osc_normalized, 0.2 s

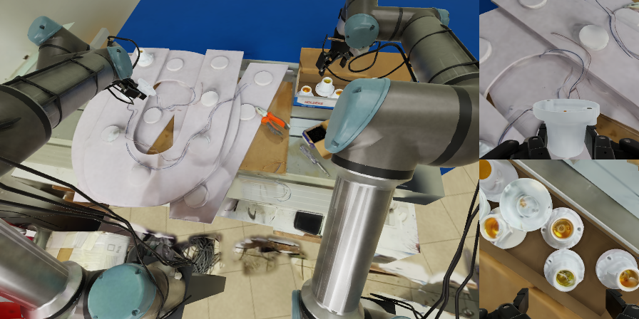R 820 -178 102, 7 5 -100, -56 83 0, 88. L 603 502 150, 24 -30 -92, -75 -66 1, 46. Camera 78 -7 752, 44 15 -89, 17 -98 -8

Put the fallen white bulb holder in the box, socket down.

[0.000, 0.002, -0.008, 0.000, 0.000, 0.000, -0.99, 0.042, -0.370, 0.104, -0.008, 0.007, -0.088, 0.87]
